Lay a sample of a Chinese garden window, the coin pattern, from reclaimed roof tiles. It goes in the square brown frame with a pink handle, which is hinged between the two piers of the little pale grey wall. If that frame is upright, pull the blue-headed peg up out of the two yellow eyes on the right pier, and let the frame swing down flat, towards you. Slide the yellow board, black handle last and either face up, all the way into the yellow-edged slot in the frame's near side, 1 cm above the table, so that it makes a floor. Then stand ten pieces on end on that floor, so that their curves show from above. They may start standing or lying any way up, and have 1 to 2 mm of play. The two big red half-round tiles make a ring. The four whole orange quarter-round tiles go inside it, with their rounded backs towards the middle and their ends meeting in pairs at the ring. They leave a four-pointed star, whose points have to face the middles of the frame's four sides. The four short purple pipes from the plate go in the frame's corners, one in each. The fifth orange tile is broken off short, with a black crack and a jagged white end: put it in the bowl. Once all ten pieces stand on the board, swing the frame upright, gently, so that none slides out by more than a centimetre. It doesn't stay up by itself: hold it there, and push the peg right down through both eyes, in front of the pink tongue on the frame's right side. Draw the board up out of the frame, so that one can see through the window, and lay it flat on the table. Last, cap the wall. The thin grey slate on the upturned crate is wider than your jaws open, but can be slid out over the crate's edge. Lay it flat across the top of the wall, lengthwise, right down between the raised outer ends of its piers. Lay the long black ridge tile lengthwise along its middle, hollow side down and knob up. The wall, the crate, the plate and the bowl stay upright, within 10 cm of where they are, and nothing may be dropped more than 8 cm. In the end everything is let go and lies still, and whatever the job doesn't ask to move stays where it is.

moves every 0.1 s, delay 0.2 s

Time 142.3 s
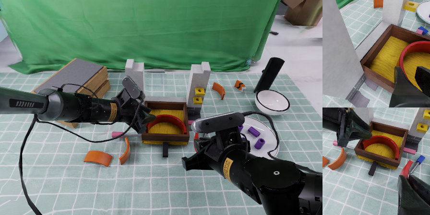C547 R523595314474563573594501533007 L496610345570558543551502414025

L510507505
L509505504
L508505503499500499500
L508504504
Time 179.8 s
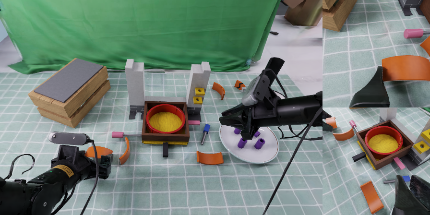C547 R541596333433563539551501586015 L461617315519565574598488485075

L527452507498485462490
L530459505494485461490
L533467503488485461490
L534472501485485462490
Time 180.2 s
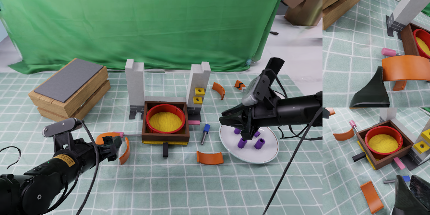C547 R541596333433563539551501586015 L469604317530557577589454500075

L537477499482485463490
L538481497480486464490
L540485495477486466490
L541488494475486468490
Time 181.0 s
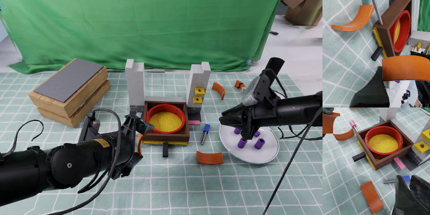C547 R541596333433563539551501586015 L493597315550561561532421553075

L546501482467486478490
L546505481465486480490
L545517479463485485490
L544526477463485490490
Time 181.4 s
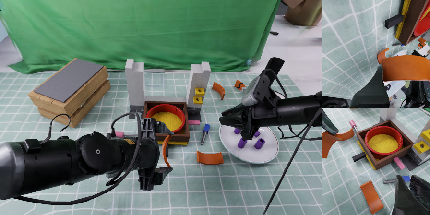C547 R541596333433563539551501586015 L509599309560567544498446584075

L537532478468487494490
L531532480472489497490
L522526487482493498490
L516520492488494497490
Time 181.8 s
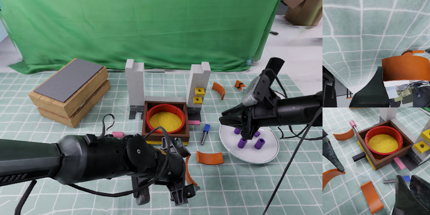C547 R541596333433563539551501586015 L521610302561575526480483597075

L510511498496497497490
L506505502501498497490
L504499504503499498490
L502496504503499499490
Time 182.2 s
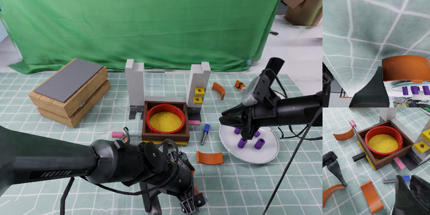C547 R541596333433563539551501586015 L526620297560579516473502596075

L500496505503499499490
L499495506503499499490
L499495506504500500490
L499495505504499500490
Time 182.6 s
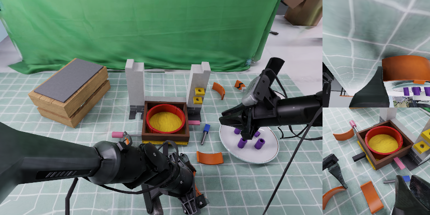C547 R541596333433563539551501586015 L527621297561578515473503596075

L499495505503499500490
L499495504
L500496502
L500497501
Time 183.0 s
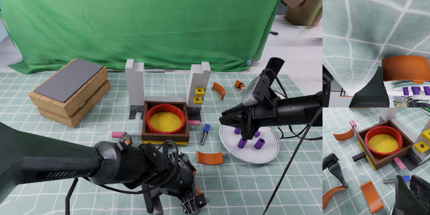C547 R541596333433563539551501586015 L527621298561578516473502596075

L500498501
hold
hold
hold
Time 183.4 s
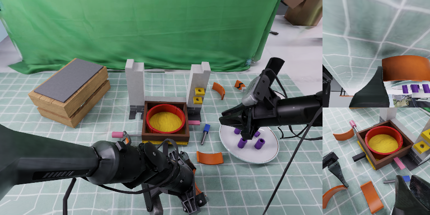C547 R541596333433563539551501586015 L527620298561578517473500596075

hold
L501502500
L502504500500500499490
L502506500
L503508500500500498490
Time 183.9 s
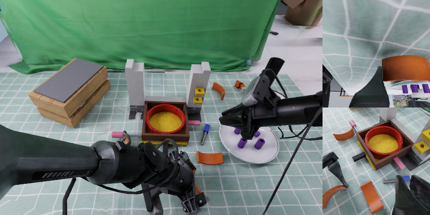C547 R541596333433563539551501586015 L527620298561577517473500596075

L501511500
L500511499
L499509500
L499507500
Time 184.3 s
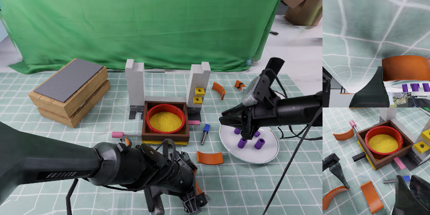C547 R541596333433563539551501586015 L528621299563576518473500596075

L499506500499500501520
L499506499499500501520
L499506499499500501517
L499504500
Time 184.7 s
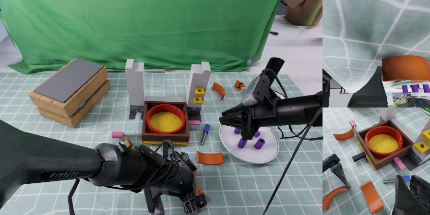C547 R541596333433563539551501586015 L528622299563576518472500596084

L499503500
hold
hold
hold
